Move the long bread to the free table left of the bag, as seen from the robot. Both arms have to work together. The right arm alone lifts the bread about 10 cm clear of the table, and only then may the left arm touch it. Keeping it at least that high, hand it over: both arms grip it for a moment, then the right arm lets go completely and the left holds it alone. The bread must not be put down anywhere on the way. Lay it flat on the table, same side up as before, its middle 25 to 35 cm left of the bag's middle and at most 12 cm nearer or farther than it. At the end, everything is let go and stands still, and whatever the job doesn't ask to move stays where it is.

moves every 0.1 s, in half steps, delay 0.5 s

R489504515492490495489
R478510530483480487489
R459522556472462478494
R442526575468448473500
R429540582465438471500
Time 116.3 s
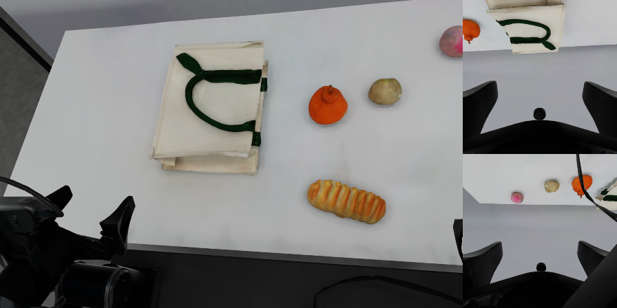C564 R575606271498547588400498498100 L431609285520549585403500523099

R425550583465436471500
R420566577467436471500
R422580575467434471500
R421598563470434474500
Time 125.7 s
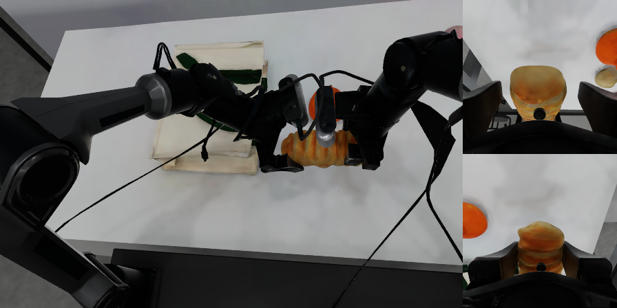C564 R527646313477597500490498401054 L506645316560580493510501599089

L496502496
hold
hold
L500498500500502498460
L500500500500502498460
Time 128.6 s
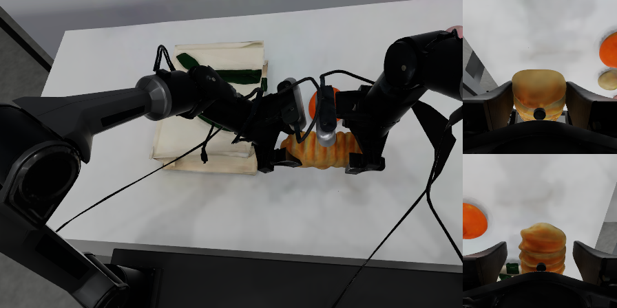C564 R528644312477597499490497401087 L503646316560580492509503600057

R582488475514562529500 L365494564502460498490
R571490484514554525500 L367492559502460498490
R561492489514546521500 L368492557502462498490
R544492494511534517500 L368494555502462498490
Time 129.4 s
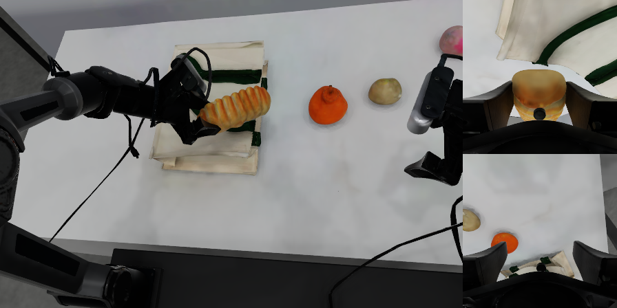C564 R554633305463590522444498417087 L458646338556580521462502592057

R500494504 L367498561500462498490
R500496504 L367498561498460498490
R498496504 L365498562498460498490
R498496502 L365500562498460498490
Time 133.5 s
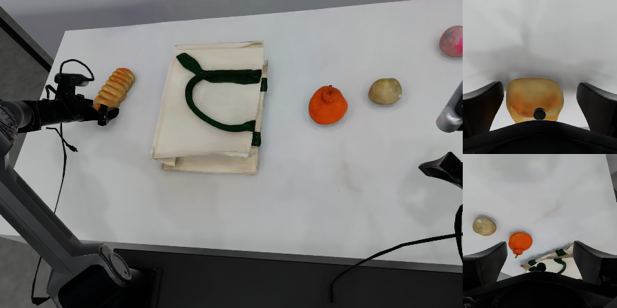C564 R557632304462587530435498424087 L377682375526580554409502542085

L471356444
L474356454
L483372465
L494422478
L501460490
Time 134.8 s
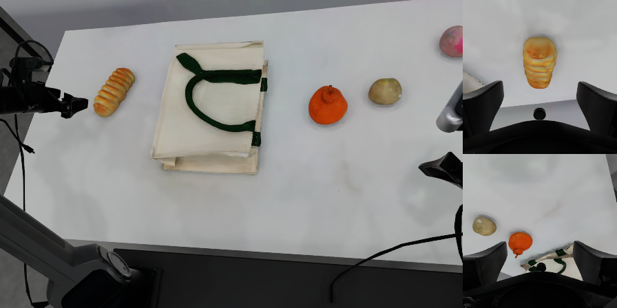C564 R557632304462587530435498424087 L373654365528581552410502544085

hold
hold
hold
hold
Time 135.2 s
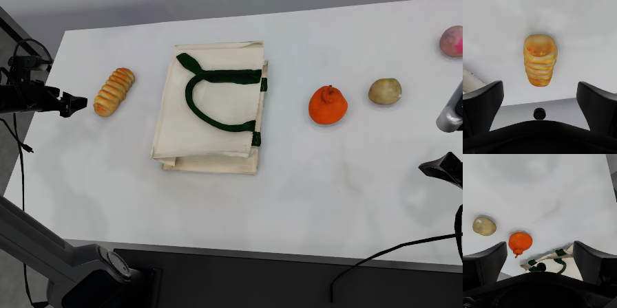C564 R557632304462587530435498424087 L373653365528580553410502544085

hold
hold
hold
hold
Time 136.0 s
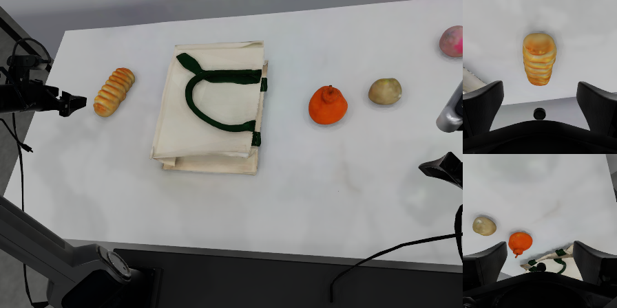C564 R557632304462587530435498424087 L373652365528580553410502544085

hold
hold
hold
hold
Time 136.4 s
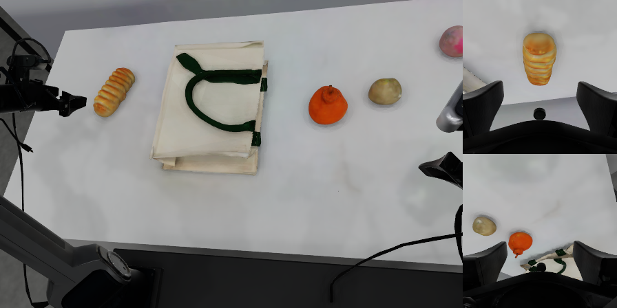C564 R557632304462587530435498424087 L373652365528580553410502544085

done
